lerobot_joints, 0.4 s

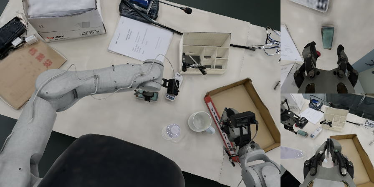R joints -8 15 -13 -128 -18 -3 1, 395 -301 230, 79 45 -41, 50 -87 1, 7. L joints 13 -81 -2 -71 22 -19 -80, 420 7 78, 0 0 -100, -99 -15 0, 65. Camera 191 -23 1012, 22 7 -97, 29 -96 0
{"right_j1.pos": -8.0, "right_j2.pos": 15.0, "right_j3.pos": -12.6, "right_j4.pos": -128.3, "right_j5.pos": -17.9, "right_j6.pos": -2.6, "right_j7.pos": 0.7, "right_grip.pos": 6, "left_j1.pos": 12.6, "left_j2.pos": -81.3, "left_j3.pos": -2.2, "left_j4.pos": -71.2, "left_j5.pos": 22.4, "left_j6.pos": -18.8, "left_j7.pos": -80.4, "left_grip.pos": 54}

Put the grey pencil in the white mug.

{"right_j1.pos": -12.1, "right_j2.pos": 12.2, "right_j3.pos": -21.1, "right_j4.pos": -137.7, "right_j5.pos": -23.6, "right_j6.pos": 12.9, "right_j7.pos": -14.3, "right_grip.pos": 0, "left_j1.pos": 10.1, "left_j2.pos": -81.6, "left_j3.pos": 3.9, "left_j4.pos": -69.7, "left_j5.pos": 19.6, "left_j6.pos": -18.3, "left_j7.pos": -75.6, "left_grip.pos": 55}
